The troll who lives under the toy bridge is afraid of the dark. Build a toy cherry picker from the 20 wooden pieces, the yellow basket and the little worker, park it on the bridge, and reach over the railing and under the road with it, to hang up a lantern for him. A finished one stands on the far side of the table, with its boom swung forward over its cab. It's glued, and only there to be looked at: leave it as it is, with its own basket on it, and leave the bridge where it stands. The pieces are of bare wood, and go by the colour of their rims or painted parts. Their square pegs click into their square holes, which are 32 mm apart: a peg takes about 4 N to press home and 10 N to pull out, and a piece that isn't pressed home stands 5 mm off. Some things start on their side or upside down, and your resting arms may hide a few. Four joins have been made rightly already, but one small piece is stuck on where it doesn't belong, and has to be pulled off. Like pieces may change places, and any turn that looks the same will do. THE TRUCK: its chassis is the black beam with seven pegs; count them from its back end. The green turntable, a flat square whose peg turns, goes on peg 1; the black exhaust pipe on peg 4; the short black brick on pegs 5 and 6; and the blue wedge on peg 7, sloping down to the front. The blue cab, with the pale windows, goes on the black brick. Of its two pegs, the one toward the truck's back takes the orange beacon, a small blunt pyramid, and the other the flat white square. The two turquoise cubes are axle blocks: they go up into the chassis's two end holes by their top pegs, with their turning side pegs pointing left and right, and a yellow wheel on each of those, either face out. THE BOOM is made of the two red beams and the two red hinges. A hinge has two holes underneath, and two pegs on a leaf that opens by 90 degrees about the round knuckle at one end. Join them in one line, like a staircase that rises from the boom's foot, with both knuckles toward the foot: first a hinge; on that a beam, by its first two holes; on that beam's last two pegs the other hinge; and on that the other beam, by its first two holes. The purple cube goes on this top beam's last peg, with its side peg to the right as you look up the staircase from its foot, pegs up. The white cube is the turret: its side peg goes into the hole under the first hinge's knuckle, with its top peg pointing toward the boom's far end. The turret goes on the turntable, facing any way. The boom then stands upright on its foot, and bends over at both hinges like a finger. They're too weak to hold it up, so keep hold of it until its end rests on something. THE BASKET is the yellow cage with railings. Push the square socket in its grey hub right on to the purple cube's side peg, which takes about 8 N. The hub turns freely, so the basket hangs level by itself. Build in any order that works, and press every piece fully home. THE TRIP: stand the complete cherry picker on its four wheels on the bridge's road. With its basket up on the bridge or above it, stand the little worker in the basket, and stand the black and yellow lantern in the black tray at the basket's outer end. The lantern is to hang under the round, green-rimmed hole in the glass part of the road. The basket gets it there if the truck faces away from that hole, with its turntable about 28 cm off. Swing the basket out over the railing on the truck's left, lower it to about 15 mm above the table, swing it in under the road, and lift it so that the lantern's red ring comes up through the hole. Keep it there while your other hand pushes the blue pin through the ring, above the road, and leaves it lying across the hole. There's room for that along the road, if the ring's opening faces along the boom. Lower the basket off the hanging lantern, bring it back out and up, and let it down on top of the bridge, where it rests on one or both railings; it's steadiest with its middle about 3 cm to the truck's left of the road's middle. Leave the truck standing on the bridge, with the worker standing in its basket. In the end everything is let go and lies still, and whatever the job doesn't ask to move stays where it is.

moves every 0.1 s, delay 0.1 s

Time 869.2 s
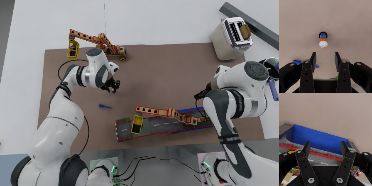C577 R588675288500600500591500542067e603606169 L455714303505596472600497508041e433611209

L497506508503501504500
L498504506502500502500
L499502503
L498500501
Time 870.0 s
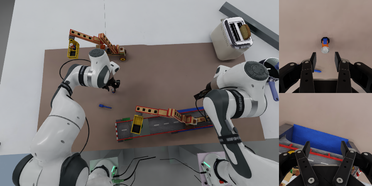C577 R588675288500600500591500542067e603606169 L454716305501597475600500507041e433612210

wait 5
L499503500
L500507500
L500508500
L500511499499501500500
L500514499
L501516499
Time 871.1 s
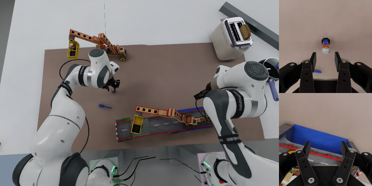C577 R588675288500600500591500542067e603606169 L454717306501597475600500507041e433612211

L501517499
L501513499
L501512499
L501510498
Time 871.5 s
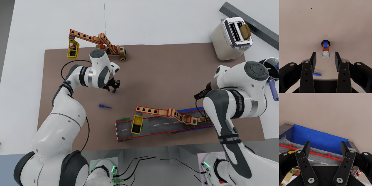C577 R588675288500600500591500542067e603606169 L454720306501597474600500507041e433613212

L501509498
L501508498
L500507498
L500506498
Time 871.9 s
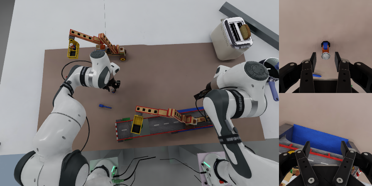C577 R588675288500600500591500542067e603606169 L454721306501597474600500506041e432613212

L500506498
L501505499
L501504499
hold
hold
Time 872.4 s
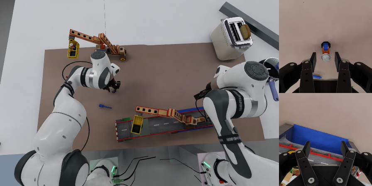C577 R588675288500600500591500542067e603606169 L454722305501597474600500506041e432613213

hold
hold
L501499500500500500460
L500499500500500500460
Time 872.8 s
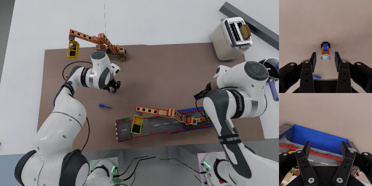C577 R588675288500600500591500542067e603606169 L454723305501597474600500506041e432613213

L500499501500500500460
L499499501500500500477
L500499501500500500481
L500499501500500500481
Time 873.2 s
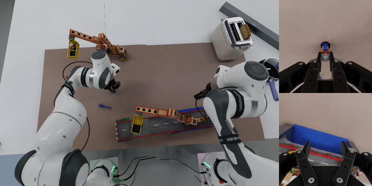C577 R588675288500600500591500542067e603606169 L454722305501597474600500506019e433613213

L500499501500500500481
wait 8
L501494498
L501488497
L507472491500501500490
L512457483499502500490
L520441472499504500490
L526431463499504499490
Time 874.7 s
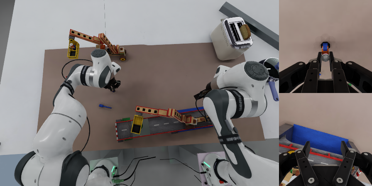C577 R588675288500600500591500542067e603606169 L455717305500597474600501505019e434612211

L530426457499505498490
L532427454499505497490
L531430453499505497490
L531433453499506497490
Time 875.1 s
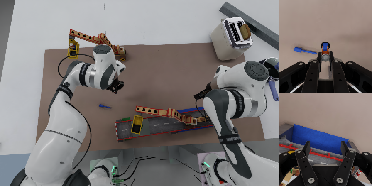C577 R588675288500600500591500542067e603606169 L463696297497597474600503500019e438606200

L531435454499506496490
L531436455499506496490
L532436456499506496490
L532436456498506496490
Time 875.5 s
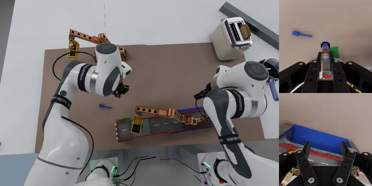C577 R588675288500600500591500542067e603606169 L472677286496597475600503496019e442601189

L533435457498507496490
L533435457498507495490
L534438457498507495490
L535441457498506495490
